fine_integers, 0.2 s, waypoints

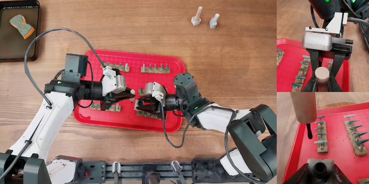R 222 20 81, 9 91 -40, 97 -18 -17, 27. L 231 56 177, 1 -92 -39, -99 -7 14, 13. Camera 20 34 891, 29 -1 -96, -3 -100 0
22165,2023,8122,-16930,-12578,-9377,2737,23136,5566,17703,15914,-13519,9088,1269

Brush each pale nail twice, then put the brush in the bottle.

22137,2015,8101,-16935,-12573,-9354,0,23877,8151,17088,16793,-13001,9229,0
